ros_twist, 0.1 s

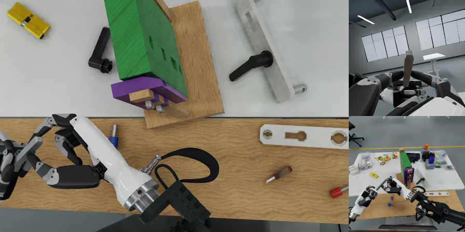R 282 159 312, -17 93 32, 95 24 -22, 10, tips -3 121 202, -4 152 206, -13 120 143, -34 125 144, -52 130 146. L 267 205 278, 33 -76 56, 94 25 -22, 21, tips 11 115 205, 12 157 210, 20 119 144, 41 125 145, 59 131 146. Camera 317 -162 859, 6 22 -97, 12 -97 -21

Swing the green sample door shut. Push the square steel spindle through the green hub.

right_twist: {linear: {x: 0.009, y: 0.002, z: 0.001}, angular: {x: 0.00, y: -0.02, z: -0.02}}
right_gripper: {position: 0.000}
right_thumb: {thumb_x: 0.000, thumb_y: 0.000, thumb_z: 0.000}
right_index: {index_x: 0.000, index_y: 0.000, index_z: 0.000}
right_middle: {middle_x: 0.000, middle_y: 0.000, middle_z: 0.000}
right_ring: {ring_x: 0.000, ring_y: 0.000, ring_z: 0.000}
right_little: {little_x: 0.000, little_y: 0.000, little_z: 0.000}
left_twist: {linear: {x: 0.000, y: 0.000, z: 0.000}, angular: {x: 0.00, y: 0.00, z: 0.00}}
left_gripper: {position: 0.028}
left_thumb: {thumb_x: 0.000, thumb_y: 0.000, thumb_z: 0.000}
left_index: {index_x: 0.000, index_y: 0.000, index_z: 0.000}
left_middle: {middle_x: 0.000, middle_y: 0.000, middle_z: 0.000}
left_ring: {ring_x: 0.000, ring_y: 0.000, ring_z: 0.000}
left_little: {little_x: 0.000, little_y: 0.000, little_z: 0.000}
